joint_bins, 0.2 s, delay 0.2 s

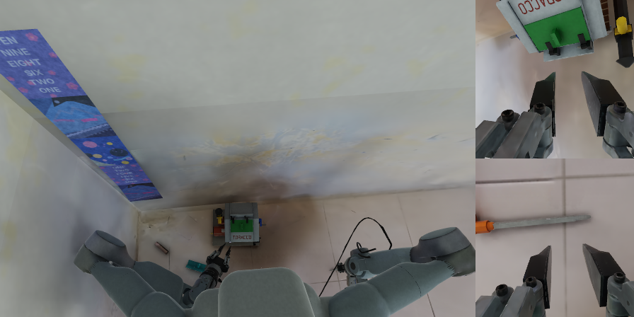R joints 26 21 -139 105 -71 0 -21, 153 -437 93, 6 -4 -100, -3 100 -4, 29. L joints 0 -43 117 -131 127 23 73, 260 73 272, 70 -40 -59, 49 87 0, 22. Camera 64 36 1572, 41 -3 -91, -8 -100 -1

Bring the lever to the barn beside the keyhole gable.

126 125 125 119 123 128 137 75 128 128 128 128 128 128 128 52
